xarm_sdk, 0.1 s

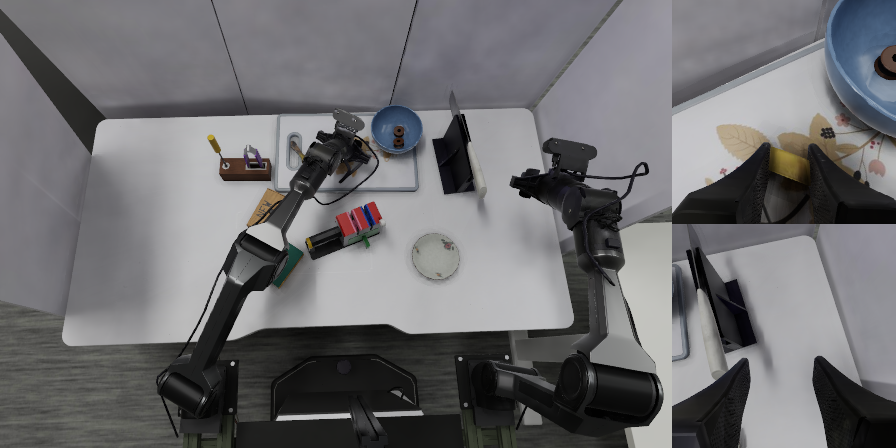R 380 -385 237, 56 -12 -82, -21 -98 0, 45. L 586 -28 29, 58 -33 -74, -51 -86 -1, 26. Camera 59 30 998, 30 -1 -95, -2 -100 0
right.set_servo_cartesian([379.6, -384.9, 236.5, -179.8, -35.0, -12.1])
right.set_gripper_position(386)
left.set_servo_cartesian([585.9, -28.3, 29.2, -179.2, -41.9, -31.2])
left.set_gripper_position(219)

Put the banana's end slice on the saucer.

right.set_servo_cartesian([379.5, -385.1, 236.4, -179.8, -35.1, -12.1])
right.set_gripper_position(389)
left.set_servo_cartesian([588.5, -25.1, 30.5, -179.7, -42.4, -30.4])
left.set_gripper_position(211)
